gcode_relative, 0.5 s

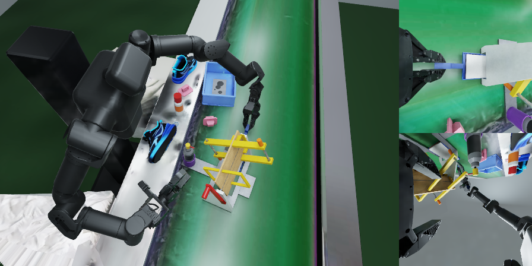R 300 -140 248, 47 85 23, -4 -24 97, 108. L 529 280 19, 1 -38 -92, -98 19 -9, 18. Camera 441 -513 1197, -13 50 -86, 97 24 -1

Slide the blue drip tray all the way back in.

T2 G91 G1 X-8.1 Y-58.3 Z-16.2 A-2.2 B3.7 C-0.5 S0.5
